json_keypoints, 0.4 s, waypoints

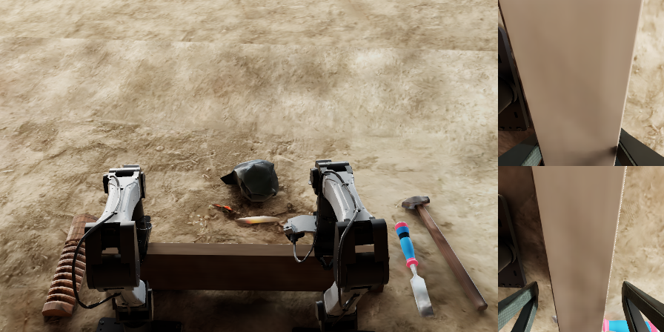R 165 -205 138, -3 -2 -100, 100 3 -3, 80. L 147 249 115, -2 0 -100, 100 4 -2, 40. Camera -841 -82 1266, 76 5 -65, 6 -100 0
{"right": {"points": [168.8, -203.0, 257.7, 114.7, -207.0, 139.5, 214.9, -203.7, 136.1]}, "left": {"points": [149.1, 248.8, 235.5, 177.0, 250.6, 115.0, 117.0, 248.2, 116.0]}}

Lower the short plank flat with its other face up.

{"right": {"points": [168.2, -201.7, 239.6, 116.5, -206.2, 120.3, 216.8, -201.8, 118.9]}, "left": {"points": [149.3, 248.7, 235.5, 157.1, 249.8, 115.3, 137.1, 249.0, 115.7]}}
